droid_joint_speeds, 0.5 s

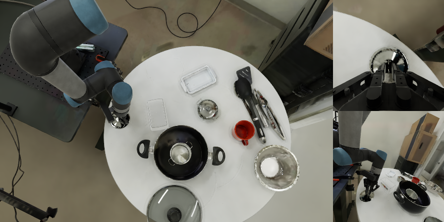R joints -213 -56 147 -180 -105 94, 314 -117 32, -15 -21 -97, -81 59 0, 16. Camera 624 -240 1179, -10 21 -97, 91 41 0

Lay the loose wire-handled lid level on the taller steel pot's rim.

[0.00, -0.21, 0.01, 0.20, 0.00, 0.00, 1.00]
